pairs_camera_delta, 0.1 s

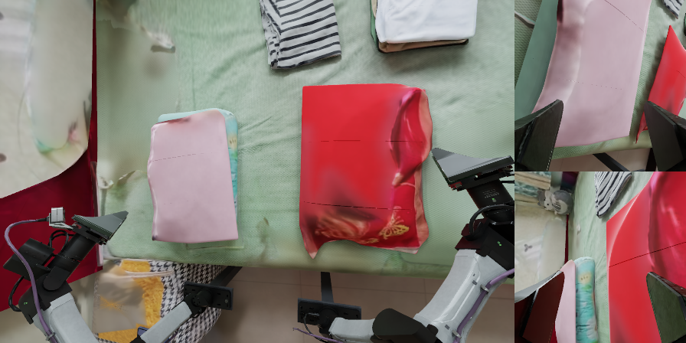R 438 -38 542, -28 -90 33, 62 9 78, 87. L -409 135 682, 37 -76 53, 53 -30 -80, 87. Camera 855, -26 -4 -97

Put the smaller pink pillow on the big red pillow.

R: position x=-81 y=-2 z=+35 rotation rx=-2.2 ry=-4.3 rz=-0.4 | L: position x=-45 y=-37 z=+16 rotation rx=+10.5 ry=+16.9 rz=-9.8
